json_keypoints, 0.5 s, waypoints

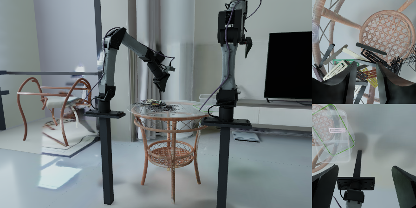R 271 -353 305, 47 -1 -88, 0 -100 2, 87. L 355 83 99, 43 -43 -79, -74 -67 -4, 31. Camera -959 -281 252, 94 29 -18, 30 -95 0
{"right": {"points": [214.3, -351.6, 410.4, 270.9, -299.8, 303.7, 270.7, -406.8, 305.4]}, "left": {"points": [303.7, 134.7, 194.7, 336.2, 66.1, 98.3, 374.3, 100.2, 100.5]}}

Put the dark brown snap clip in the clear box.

{"right": {"points": [214.2, -351.5, 410.4, 270.7, -299.8, 303.7, 270.6, -406.7, 305.4]}, "left": {"points": [270.4, 277.1, 161.5, 328.3, 226.1, 65.9, 349.7, 273.9, 67.8]}}
